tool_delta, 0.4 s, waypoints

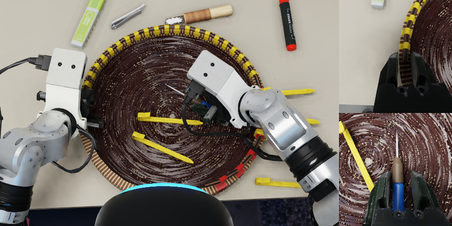R 45 848 351, -62 69 38, 53 1 85, 27. L -152 819 354, 13 68 72, 98 0 -18, 17. Camera 864, -1 93 36, 100 1 0

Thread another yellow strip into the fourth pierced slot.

R523493443500498499501 L504500501498501501517
